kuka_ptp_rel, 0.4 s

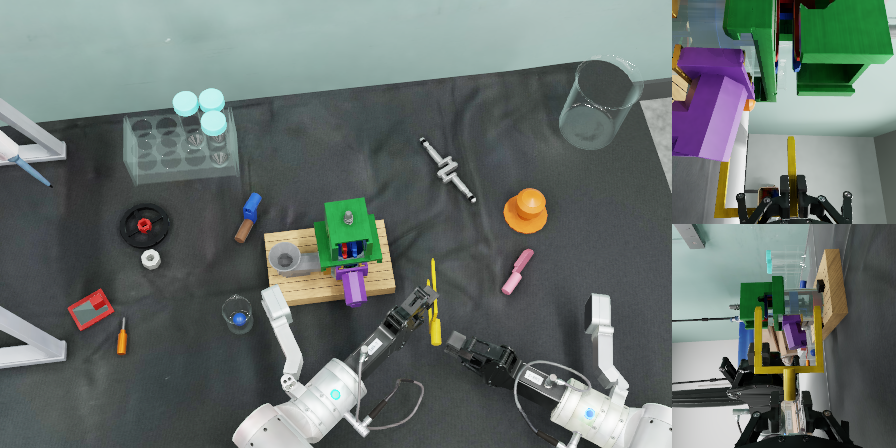R joints 21 60 -73 -92 132 11 40, 389 -117 86, 58 81 -2, -2 -1 -100, 20. L joints -4 17 39 -91 -108 13 -6, 444 -82 118, 63 -78 0, 2 1 100, 7. Camera 86 69 1083, 44 -5 -90, -11 -99 0

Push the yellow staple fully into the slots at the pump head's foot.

R: PTP_REL {A1 -0.54, A2 -1.86, A3 1.84, A4 0.64, A5 -0.54, A6 0.31, A7 -1.77}
R: GRIP(21.7)
L: GRIP(0.0)
